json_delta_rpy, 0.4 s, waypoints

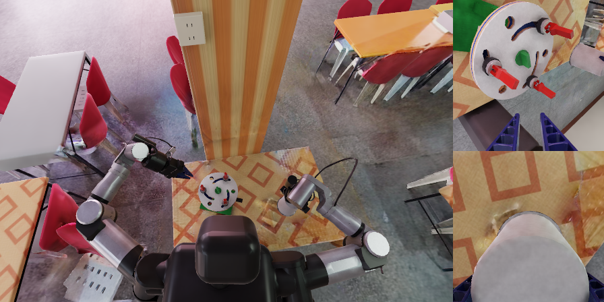R 309 -344 288, 17 -18 -97, -73 -68 -1, 88. L 401 162 396, -5 -68 -73, 17 -73 66, 22. Camera 37 -32 1314, 48 2 -88, 0 -100 -2

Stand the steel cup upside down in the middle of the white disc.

{"right": {"position": {"x": 22.1, "y": 123.6, "z": 73.6}, "rotation": {"roll": -0.6, "pitch": -0.1, "yaw": 25.7}, "grip": 0.46}, "left": {"position": {"x": 0.1, "y": 0.1, "z": -0.1}, "grip": 0.22}}
